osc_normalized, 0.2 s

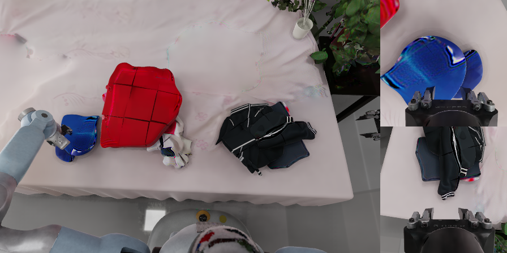R 439 -507 340, 25 7 -96, 93 27 27, 49. L 433 620 87, 15 19 -97, -79 62 0, 50. Camera 122 59 1127, 35 1 -94, 4 -100 0

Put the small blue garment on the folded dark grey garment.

[0.000, 0.000, 0.000, 0.000, 0.000, 0.000, 0.03, 0.007, -0.002, -0.020, 0.000, 0.000, 0.000, 0.03]
